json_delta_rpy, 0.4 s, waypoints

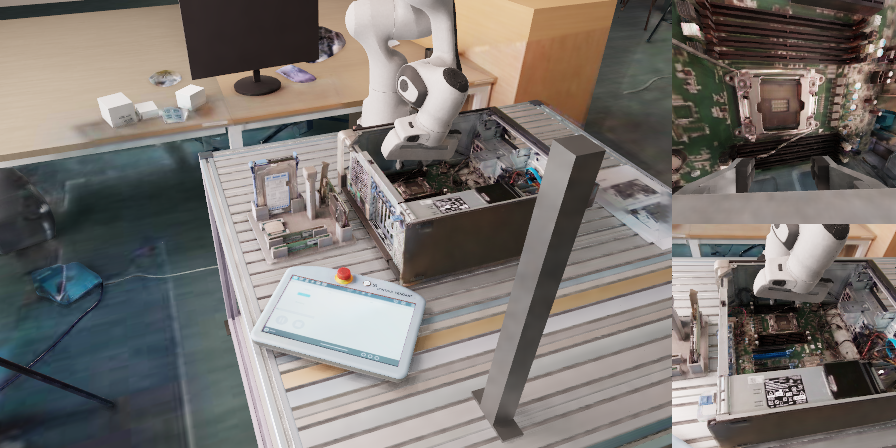R 259 147 70, -11 -32 -94, 63 -75 19, 50. Camera 1487 402 812, -74 -28 -60, -36 93 0

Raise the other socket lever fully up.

{"arm": {"position": {"x": 0.4, "y": 6.9, "z": -10.6}, "rotation": {"roll": -0.1, "pitch": 0.1, "yaw": -0.7}, "grip": 0.65}}
